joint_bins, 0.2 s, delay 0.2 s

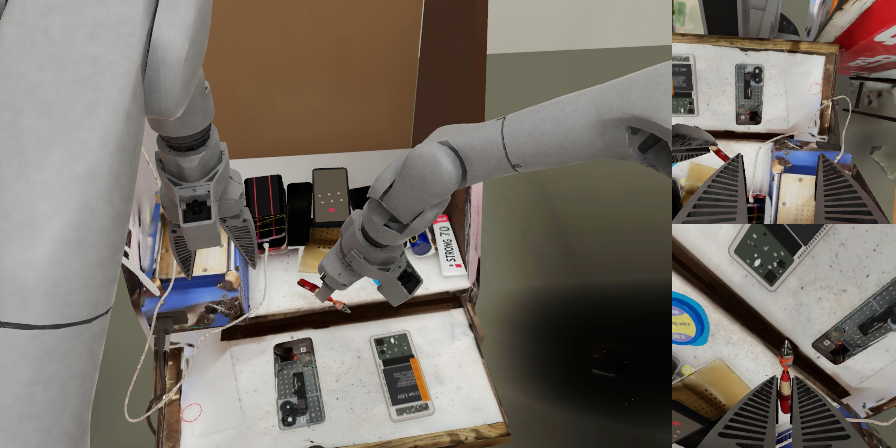R joints 21 -21 -128 -95 -61 30 14, 544 53 99, 28 33 -90, -77 63 0, 15. L joints -60 -18 -169 -90 -18 -55 5, 489 201 252, 5 1 -100, -14 99 0, 81. Camera -64 49 906, 69 -2 -73, -5 -100 -2

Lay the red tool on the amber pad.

121 133 133 149 126 136 124 23 128 128 128 128 128 128 128 173
